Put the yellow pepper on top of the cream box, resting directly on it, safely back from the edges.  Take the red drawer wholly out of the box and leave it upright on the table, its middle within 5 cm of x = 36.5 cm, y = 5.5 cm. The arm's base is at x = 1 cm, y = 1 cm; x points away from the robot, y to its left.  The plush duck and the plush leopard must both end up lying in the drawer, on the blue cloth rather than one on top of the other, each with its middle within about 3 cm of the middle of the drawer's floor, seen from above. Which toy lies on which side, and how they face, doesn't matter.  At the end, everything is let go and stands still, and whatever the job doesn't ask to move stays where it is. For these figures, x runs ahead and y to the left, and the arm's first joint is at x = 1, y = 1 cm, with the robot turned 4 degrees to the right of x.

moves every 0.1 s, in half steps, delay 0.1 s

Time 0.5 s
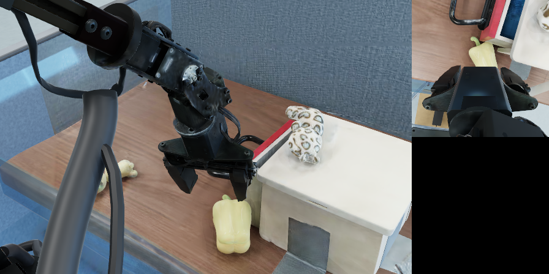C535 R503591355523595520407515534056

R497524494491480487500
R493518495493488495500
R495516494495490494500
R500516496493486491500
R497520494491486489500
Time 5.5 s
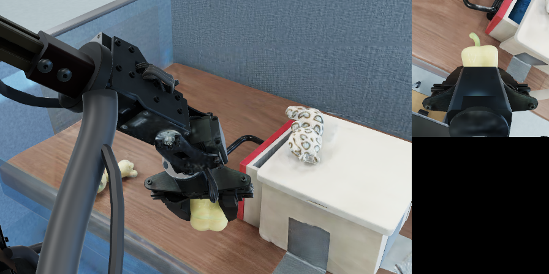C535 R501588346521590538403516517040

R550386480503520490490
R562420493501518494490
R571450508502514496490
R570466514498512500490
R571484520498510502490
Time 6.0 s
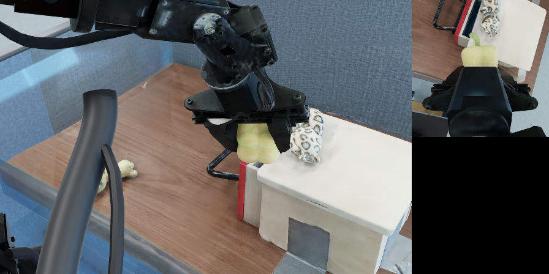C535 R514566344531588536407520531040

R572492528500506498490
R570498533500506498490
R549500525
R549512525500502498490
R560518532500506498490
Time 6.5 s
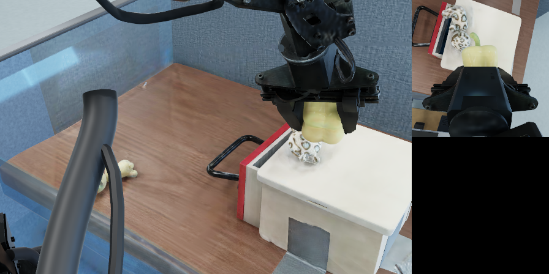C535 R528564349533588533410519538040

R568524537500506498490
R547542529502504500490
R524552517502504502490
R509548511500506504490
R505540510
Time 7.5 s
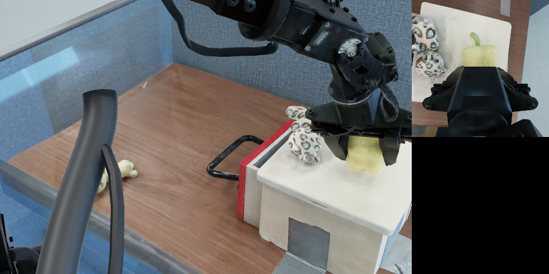C535 R541578353537588530414521546040

R499520506500496500490
R501520506
R499516508
R499510508502498500515
R501506508502498500515
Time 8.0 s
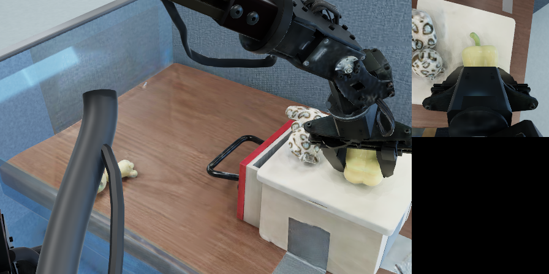C535 R541581353537588529413521546040

R501504508500496500512
R501504506
R501504506
R499504506
R500500504
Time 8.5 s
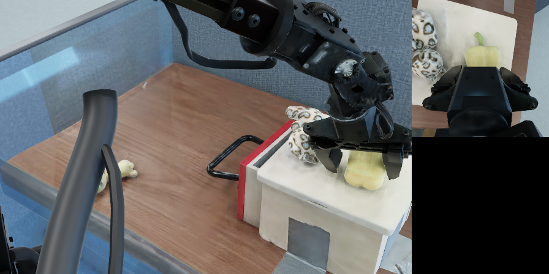C535 R541582354536588530413521545053

hold
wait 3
R493472487500502500500
R481446476
R463444494496504502483
R451450515492508503483
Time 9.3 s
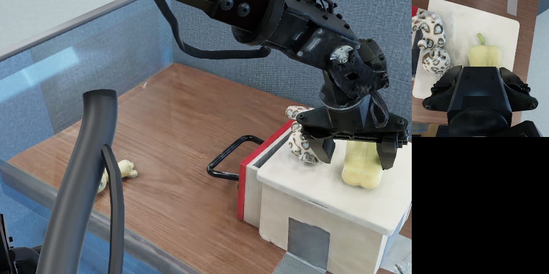C535 R538577353535589530413519545050

R445462526489504505490
R445474548489500505500
R452482558489502505500
R454488557489502505500
R458500561489502505500
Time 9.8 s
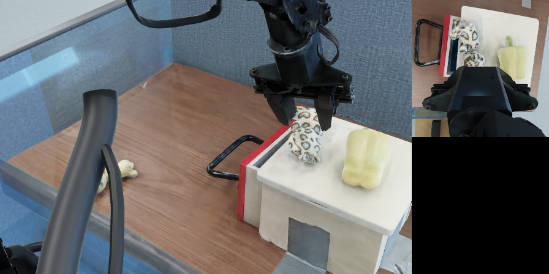C535 R525572362530593521415516550037

R458514559487504507500
R460524557485504508500
R463534550485504508500
R465546546483506508500
R466548540483506508500
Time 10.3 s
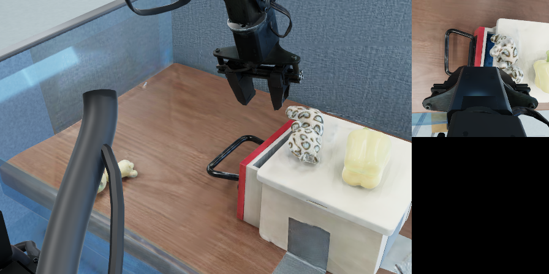C535 R516577376524597510417515553037

R468554536485504506500
R471554527485506506500
R478548522487506505500
R484536520490504503500
R489528511492502501500
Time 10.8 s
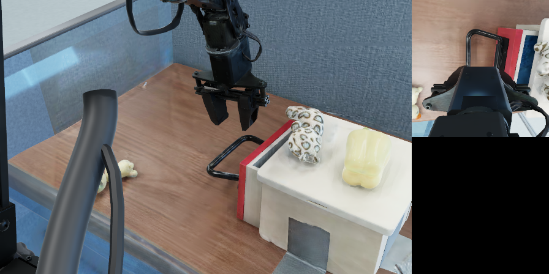C535 R509590383517599499418514556037

R493526509494502501500
R497520508494504499500
R499516508496504498500
R499514506
R498510504498502498500
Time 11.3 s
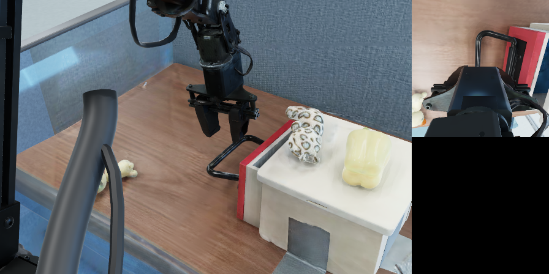C535 R506596385514599494419515556037

R498512504
R499512506498502498500
R501508506
R502502504
R504498502
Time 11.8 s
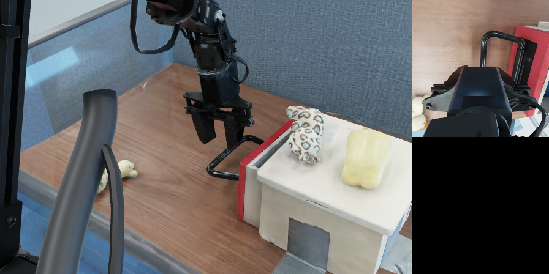C535 R505599386513599492419515556037

R506498501
R506496501
R504496502
hold
hold
hold
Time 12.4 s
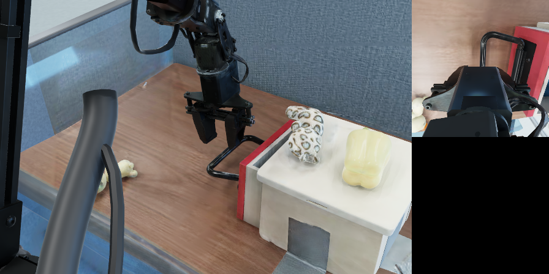C535 R506599386514599492419516557037

R505516493498502500500
R510530485496504500500
R508536483496504502500
R505536487
R503526488496502502463
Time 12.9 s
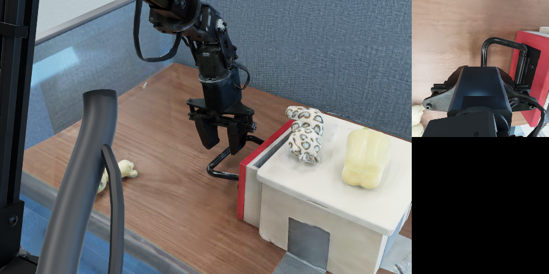C535 R506602387515599493419517557037

R501514488496502500463
R501506490498502500478
R499502494498500502492
R499502492498500502492
R499504494498498500492
R475500515
R451496533500500502492
R457498531
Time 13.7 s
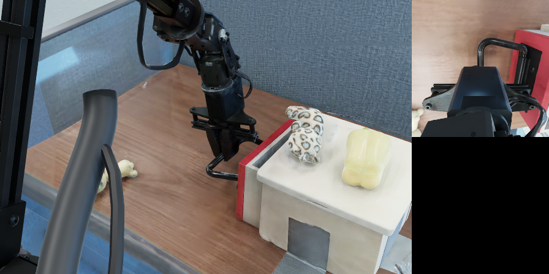C535 R507604387515598492421517559008

R444500538
R437498545
R442498541
R438498543
R437496547
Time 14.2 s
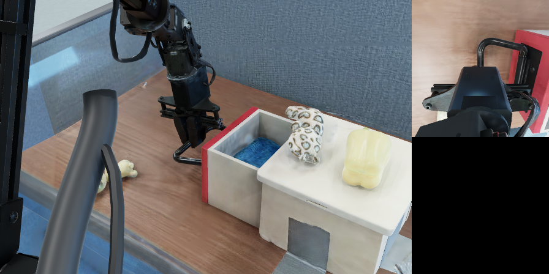C535 R495604394516598491420518558008

R444498540
R448498544
R453498545
R458498543
R463498534
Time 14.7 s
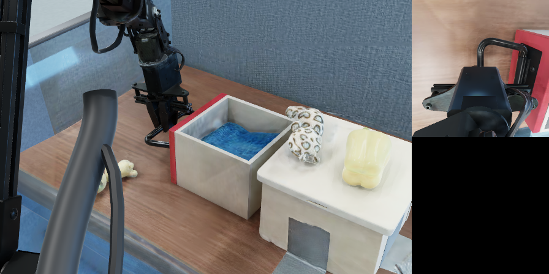C535 R485604404516598491421518558008

R471498529
R475498525
R476498523
R478498519
R478498519
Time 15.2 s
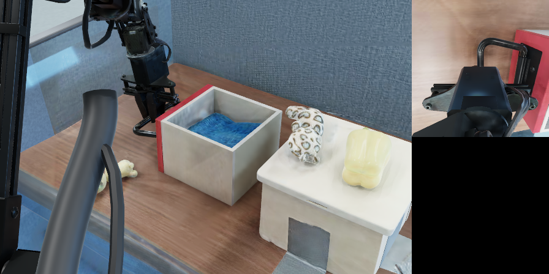C535 R481604409516598491420518558008

R480498516
R480498516
R480498516
R485498510500498502518
R487498507500498502518
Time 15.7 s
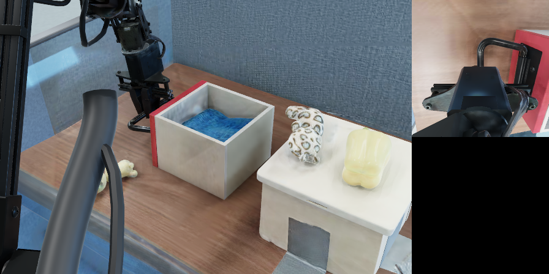C535 R479604412516598491420518558010

R489498505500500502514
R492498503
R494498503
R494498503
R496498502
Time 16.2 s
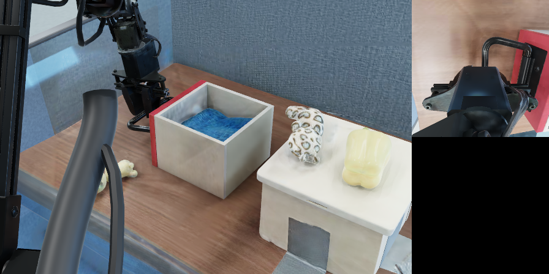C535 R478604413516598492420518557025

hold
hold
hold
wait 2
R496468500502502500525
R492436501504502500525
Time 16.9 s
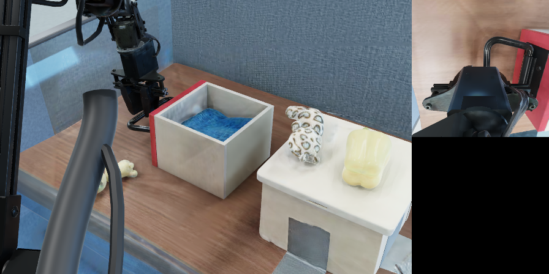C535 R477604413515598490420518557031

R481422472506512503513
R474414445511522507500
R482436426511524507500
R494462426511522505500
R499478434511520505500
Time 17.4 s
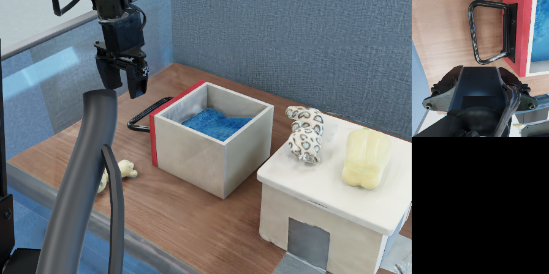C535 R472589402509599493428512568049

R497502440511520505500
R496524444509520505500
R499530450507518505500
R500522462504514504500
R501520474504512502500
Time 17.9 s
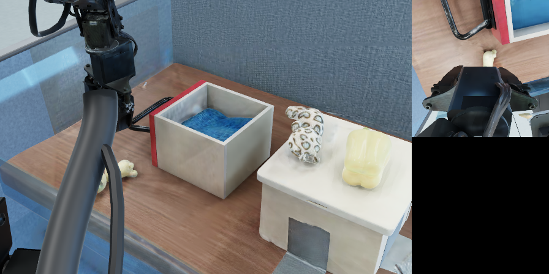C535 R470593389504600498437504578049

R502522482504510502500
R502520484502508502500
R503516488502508502500
R505514487500508502500
R503512490500506502500
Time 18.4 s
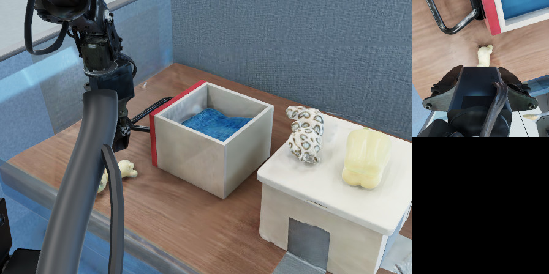C535 R469597385502600499442502581049

R503514490502506502500
R503516488502506500500
R505512489500506500500
R505506493
R504502496
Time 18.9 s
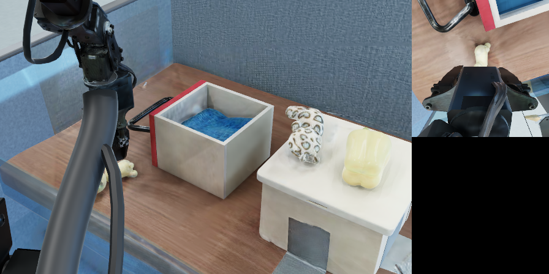C535 R469600383501600500444500583049

R504502496
R504502496
R504502498
hold
hold
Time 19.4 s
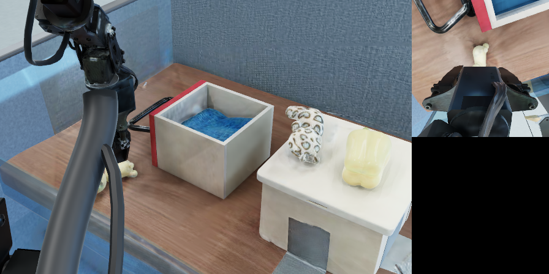C535 R469600383501600500445500583049

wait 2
R500514500
R500528502
R500538498
R498542496
R498540496
